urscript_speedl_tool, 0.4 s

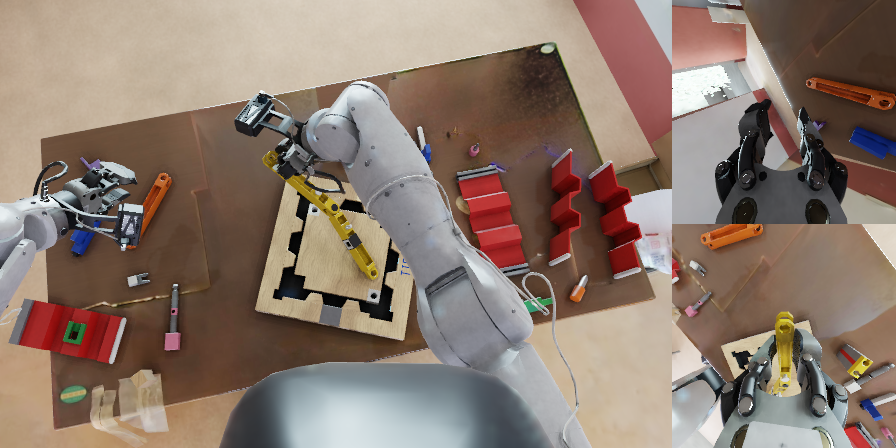R -100 844 361, -52 85 9, 46 19 86, 22. L -383 831 319, 39 67 63, -33 74 -59, 36. Camera 1005, 0 96 28, 100 0 0

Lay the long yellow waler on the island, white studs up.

speedl(in_tool([-0.120, -0.018, 0.030, -0.07, -0.58, -0.37]), a=5) # right
rq_move(255) # right
speedl(in_tool([0.000, 0.000, 0.000, 0.00, 0.00, 0.00]), a=5) # left
rq_move(180) # left
